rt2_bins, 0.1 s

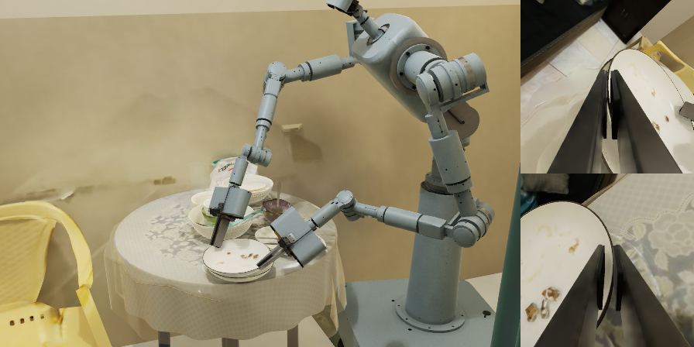R 588 148 63, 34 49 -80, 56 -79 -24, 8. L 462 305 64, 81 18 -56, 53 -64 56, 2. Camera 624 1774 882, -10 -93 -34, -99 11 0

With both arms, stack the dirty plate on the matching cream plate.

0 128 128 126 128 128 128 248 128 128 127 128 128 128 255
